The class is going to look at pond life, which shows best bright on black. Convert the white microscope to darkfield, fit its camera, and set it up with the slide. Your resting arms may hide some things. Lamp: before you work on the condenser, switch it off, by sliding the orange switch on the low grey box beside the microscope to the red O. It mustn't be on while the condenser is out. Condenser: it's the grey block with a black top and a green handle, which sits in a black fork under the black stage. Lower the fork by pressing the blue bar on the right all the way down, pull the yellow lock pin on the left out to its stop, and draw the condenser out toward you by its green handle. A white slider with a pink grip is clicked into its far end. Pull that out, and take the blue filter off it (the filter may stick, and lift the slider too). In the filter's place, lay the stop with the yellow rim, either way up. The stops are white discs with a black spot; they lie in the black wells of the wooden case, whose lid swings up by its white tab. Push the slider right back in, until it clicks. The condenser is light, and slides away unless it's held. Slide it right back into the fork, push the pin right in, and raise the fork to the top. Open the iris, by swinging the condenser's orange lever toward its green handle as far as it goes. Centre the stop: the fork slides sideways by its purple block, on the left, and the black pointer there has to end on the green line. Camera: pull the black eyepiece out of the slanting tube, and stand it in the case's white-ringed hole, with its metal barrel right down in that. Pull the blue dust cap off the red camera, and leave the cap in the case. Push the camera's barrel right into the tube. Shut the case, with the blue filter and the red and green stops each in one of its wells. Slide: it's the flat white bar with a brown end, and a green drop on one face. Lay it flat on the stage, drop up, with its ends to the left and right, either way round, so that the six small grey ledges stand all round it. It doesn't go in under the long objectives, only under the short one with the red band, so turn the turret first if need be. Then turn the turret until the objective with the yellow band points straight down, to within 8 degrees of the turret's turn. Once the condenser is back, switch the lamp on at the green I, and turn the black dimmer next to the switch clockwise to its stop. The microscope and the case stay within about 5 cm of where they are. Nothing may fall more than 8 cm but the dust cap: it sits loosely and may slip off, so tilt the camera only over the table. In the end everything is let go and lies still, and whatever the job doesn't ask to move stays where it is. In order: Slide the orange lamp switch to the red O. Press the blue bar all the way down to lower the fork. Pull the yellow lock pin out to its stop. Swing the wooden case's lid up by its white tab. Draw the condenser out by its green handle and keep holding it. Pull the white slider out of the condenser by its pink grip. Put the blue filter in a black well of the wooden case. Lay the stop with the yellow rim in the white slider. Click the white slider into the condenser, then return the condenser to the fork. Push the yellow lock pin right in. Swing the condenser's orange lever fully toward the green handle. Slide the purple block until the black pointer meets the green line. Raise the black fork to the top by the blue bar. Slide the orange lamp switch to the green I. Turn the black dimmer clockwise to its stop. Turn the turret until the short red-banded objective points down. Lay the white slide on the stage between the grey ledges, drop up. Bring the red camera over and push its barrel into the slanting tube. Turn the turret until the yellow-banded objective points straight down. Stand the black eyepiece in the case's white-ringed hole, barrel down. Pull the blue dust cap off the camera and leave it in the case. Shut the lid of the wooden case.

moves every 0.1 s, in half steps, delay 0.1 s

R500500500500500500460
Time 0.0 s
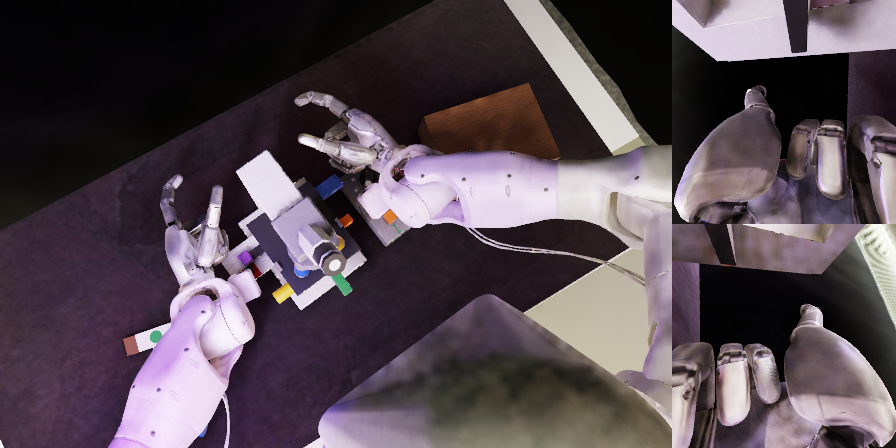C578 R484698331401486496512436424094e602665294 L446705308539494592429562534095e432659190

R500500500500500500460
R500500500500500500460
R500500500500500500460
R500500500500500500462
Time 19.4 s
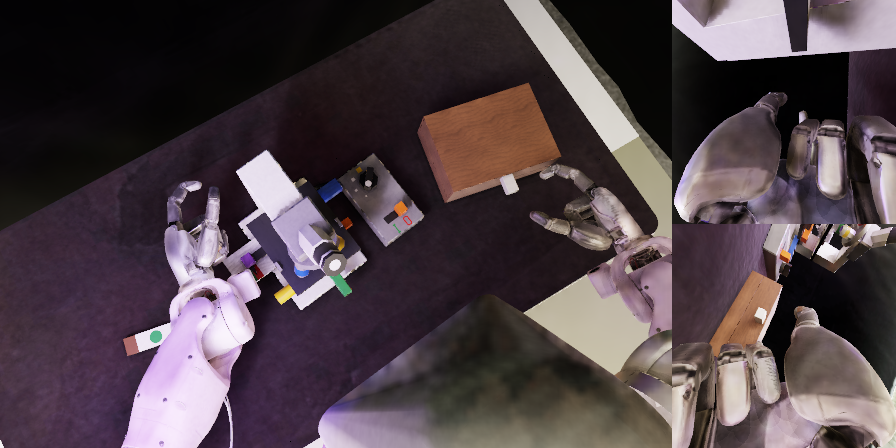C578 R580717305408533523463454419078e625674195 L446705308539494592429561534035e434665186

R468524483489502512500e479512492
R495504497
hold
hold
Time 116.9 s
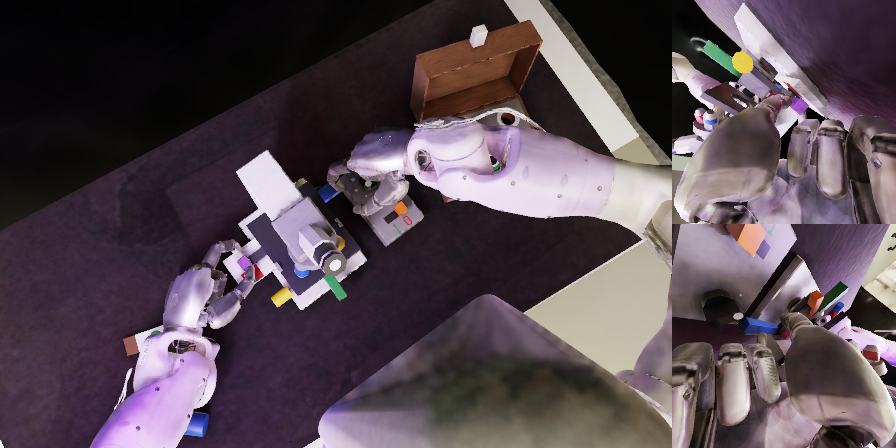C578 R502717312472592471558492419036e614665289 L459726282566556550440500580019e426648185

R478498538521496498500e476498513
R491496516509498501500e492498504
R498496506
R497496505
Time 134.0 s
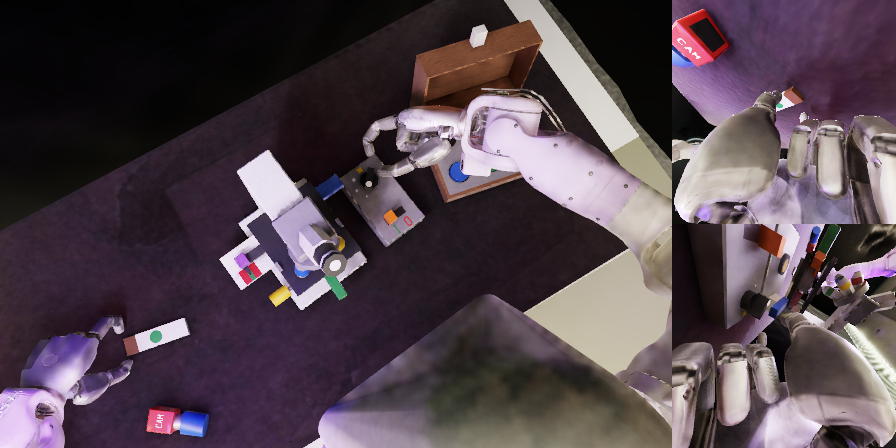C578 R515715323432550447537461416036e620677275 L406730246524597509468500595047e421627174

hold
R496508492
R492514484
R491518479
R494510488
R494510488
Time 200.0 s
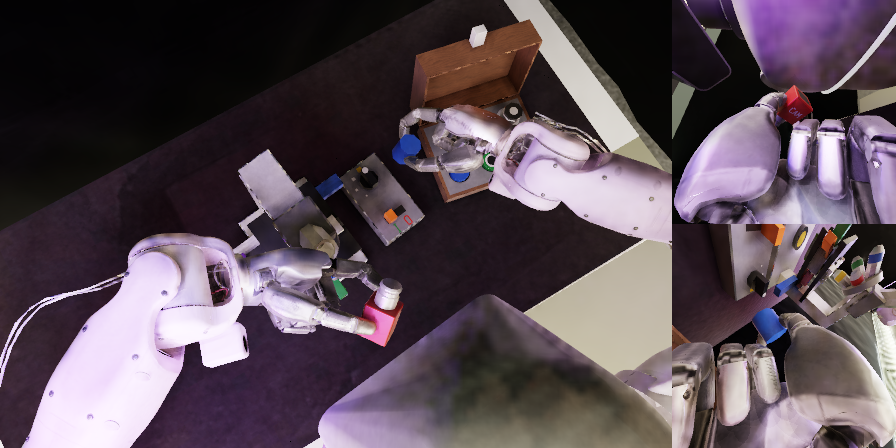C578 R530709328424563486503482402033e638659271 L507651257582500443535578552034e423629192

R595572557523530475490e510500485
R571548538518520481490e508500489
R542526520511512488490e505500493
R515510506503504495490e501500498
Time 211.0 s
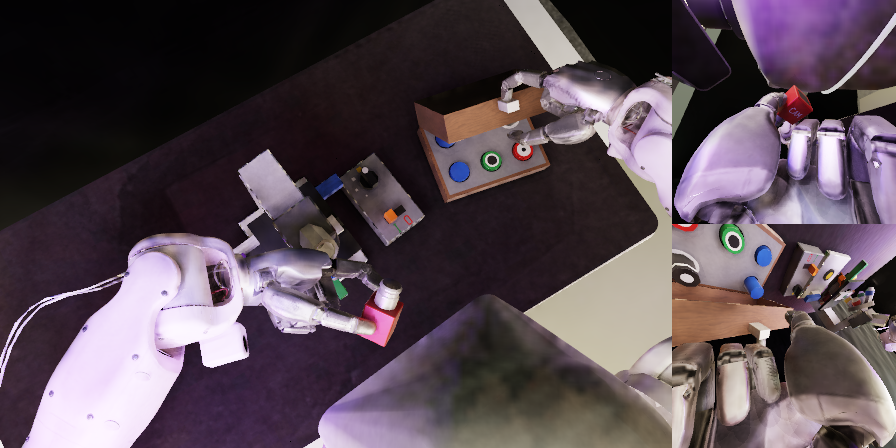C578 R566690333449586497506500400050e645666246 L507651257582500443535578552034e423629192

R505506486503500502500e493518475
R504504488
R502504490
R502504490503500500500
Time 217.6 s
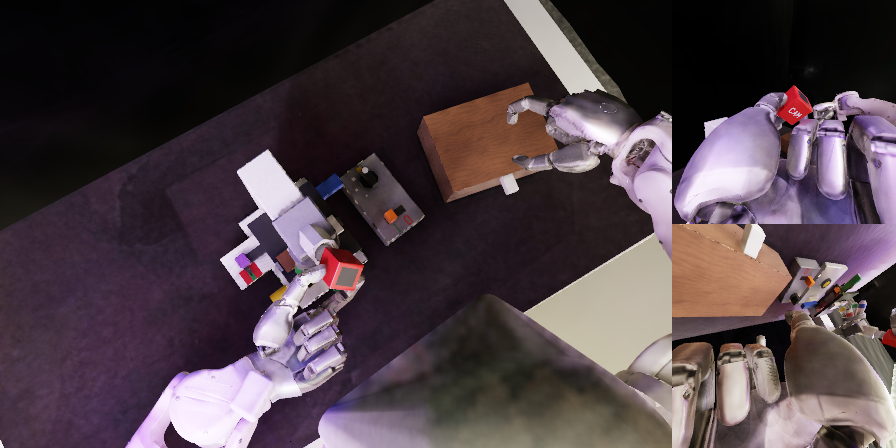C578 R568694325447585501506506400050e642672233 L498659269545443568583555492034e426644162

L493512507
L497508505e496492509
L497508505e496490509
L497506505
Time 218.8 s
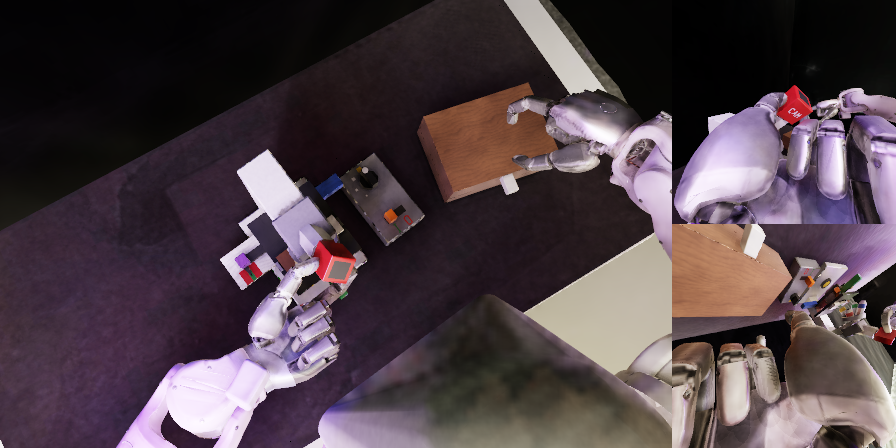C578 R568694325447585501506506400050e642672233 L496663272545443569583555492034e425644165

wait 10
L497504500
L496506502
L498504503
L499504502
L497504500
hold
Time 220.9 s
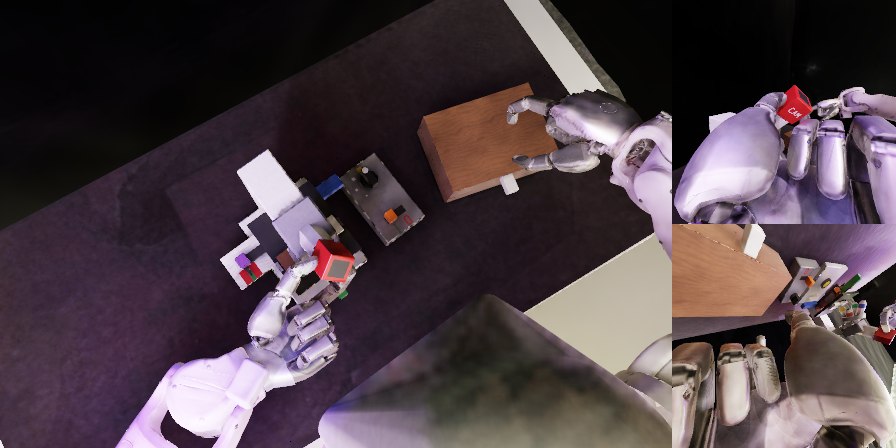C578 R568694325447585501506506400050e642672233 L495663272545443569583556492040e425645165

hold
hold
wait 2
L497502493
L495506489
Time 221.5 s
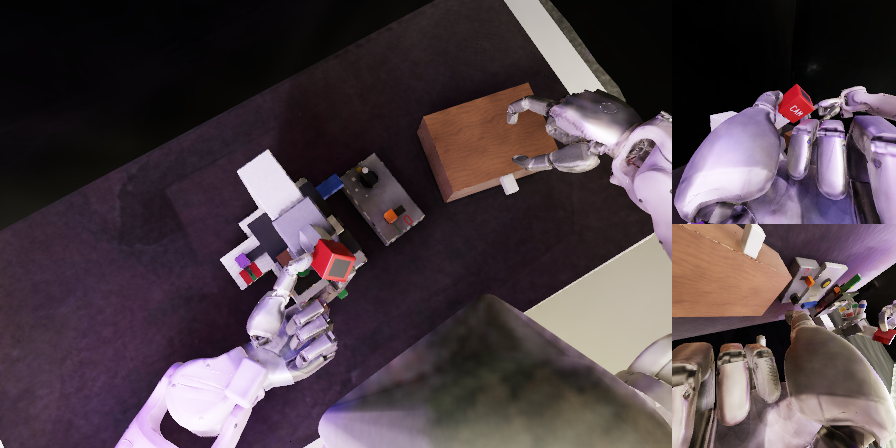C578 R568694325447585501506506400050e642672233 L495664272545443569583556492045e425644165

L494510488
L494508488
L494508491
L496506492
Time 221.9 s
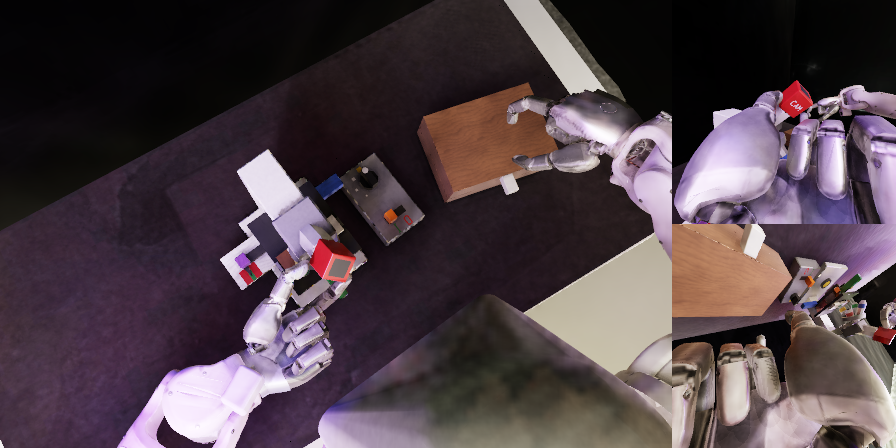C578 R568694325447585501506506400050e642672233 L494665270545443569583556492045e425644163

L496506492
L495506494
L496504495e497488500
L497504493e497486500
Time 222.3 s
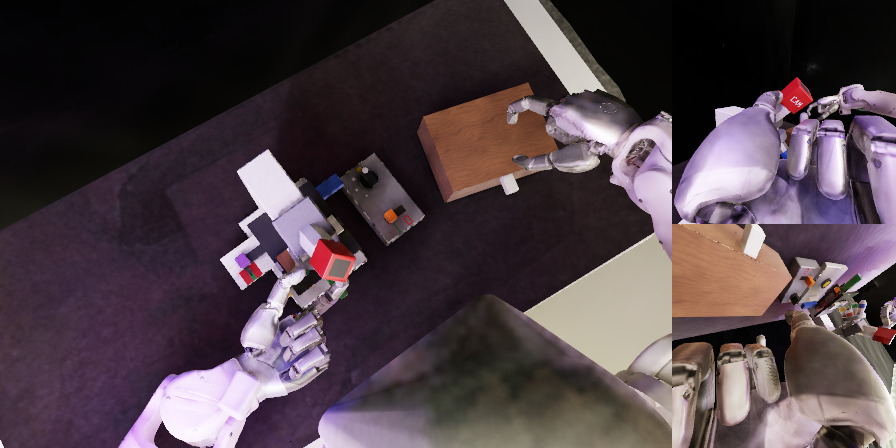C578 R568694325447585501506506400050e642672233 L493667268545443569583556492045e425643162

L496502495
L496504495
L496504495
L496504495
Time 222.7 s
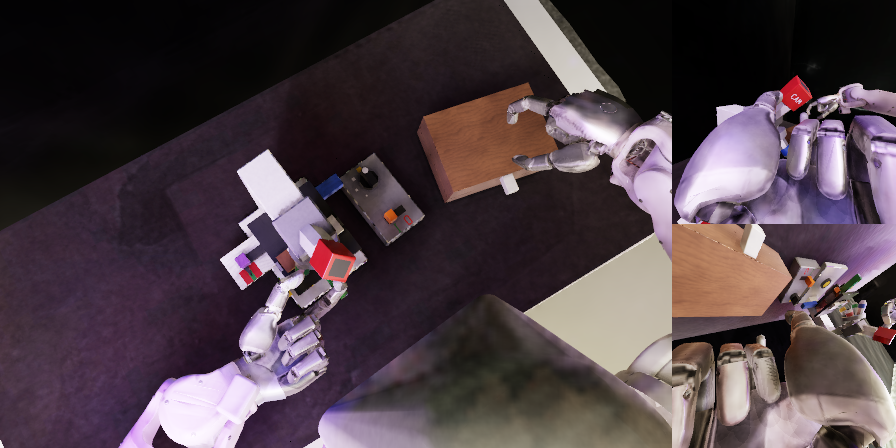C578 R568694325447585501506506400050e642672233 L492668267545443569583556492045e425642162

L496504495
L496504495
L496504495
L496504495
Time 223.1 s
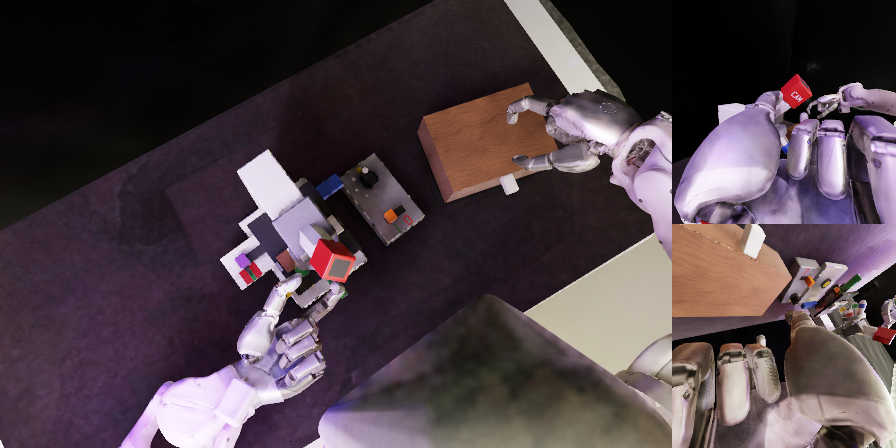C578 R568694325447585501506506400050e642672233 L491669266545443569583556492046e425641161

L498502496
Le498490503
Le498490503
hold
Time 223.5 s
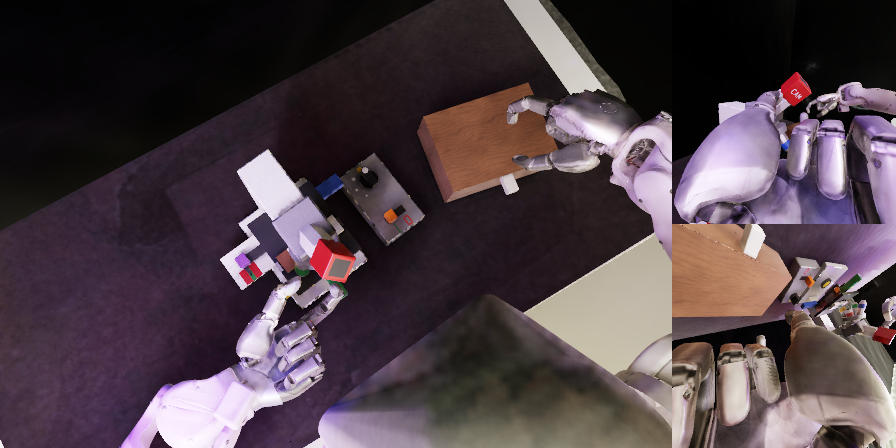C578 R568694325447585501506506400050e642672233 L491669265545444569583556491046e425640161

hold
hold
L466508496503492510500e501486481
L398522482509478529500e507460449
L350526463512470542500e514442424
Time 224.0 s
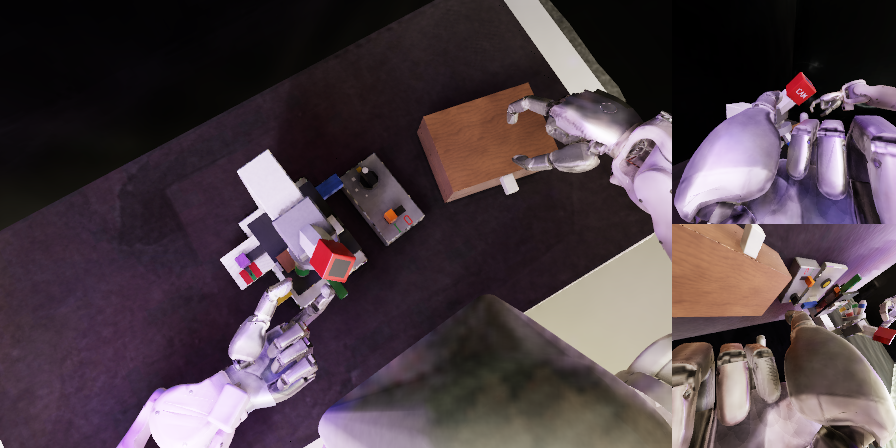C578 R568694325447585501506506400050e642672233 L485670264545445570579561497046e425638159

L377516462509476536500e517450438
L447506482504490515500e508478474
L491500496
hold
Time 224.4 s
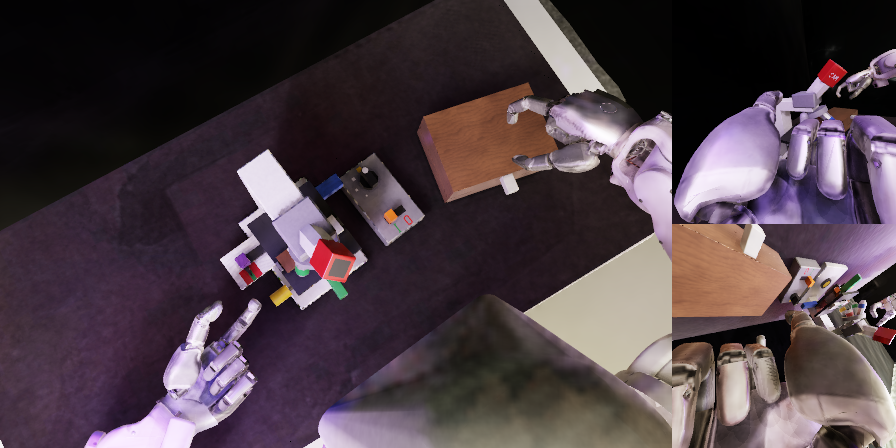C578 R568694325447585501506506400050e642672233 L466673259546450573566574510046e427630149

hold
hold
hold
hold
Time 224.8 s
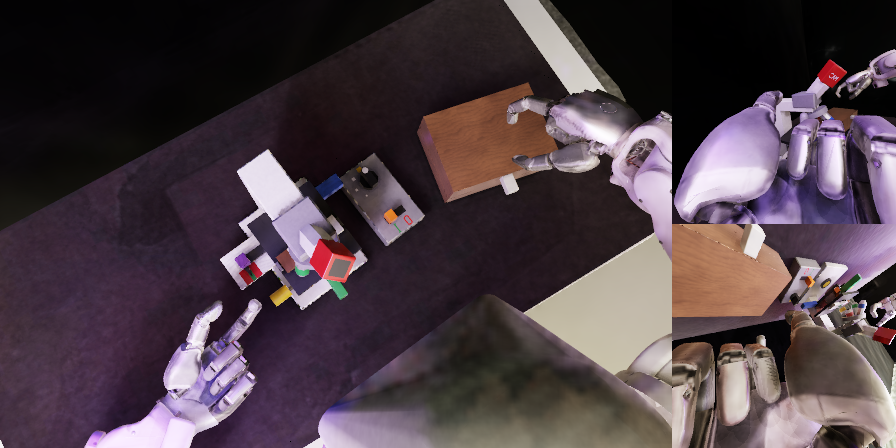C578 R568694325447585501506506400050e642672233 L466673259546449573566574510046e427630149

hold
hold
hold
hold
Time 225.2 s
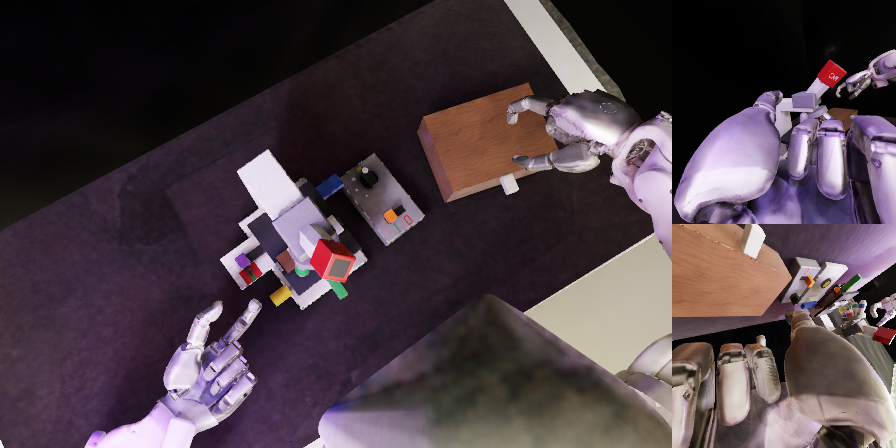C578 R568694325447585501506506400050e642672233 L466673259546449573566574510046e427630149

hold
hold
hold
hold
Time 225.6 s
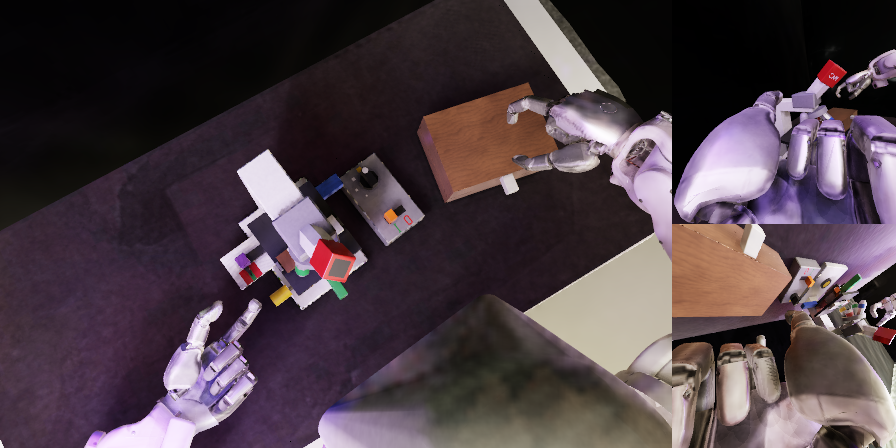C578 R568694325447585501506506400050e642672233 L466673259546449573566574510046e427630149

done
